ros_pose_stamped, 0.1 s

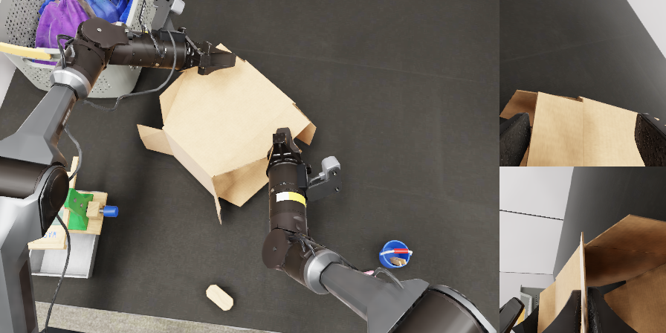R 423 -34 150, 96 10 -25, -23 -21 -95, 3. L 558 104 176, 36 -78 -51, -54 -62 57, 74. Camera 85 -12 854, 36 4 -93, 12 -99 0
right_pose: {position: {x: 0.4226, y: -0.0341, z: 0.1503}, orientation: {x: -0.635, y: 0.471, z: -0.450, w: 0.414}}
right_gripper: {position: 0.0031}
left_pose: {position: {x: 0.5581, y: 0.1043, z: 0.1758}, orientation: {x: 0.851, y: -0.178, z: 0.297, w: 0.396}}
left_gripper: {position: 0.0738}

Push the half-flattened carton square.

right_pose: {position: {x: 0.4221, y: -0.0342, z: 0.1481}, orientation: {x: -0.636, y: 0.475, z: -0.446, w: 0.413}}
right_gripper: {position: 0.0000}
left_pose: {position: {x: 0.5588, y: 0.1022, z: 0.1730}, orientation: {x: 0.851, y: -0.172, z: 0.294, w: 0.399}}
left_gripper: {position: 0.0637}
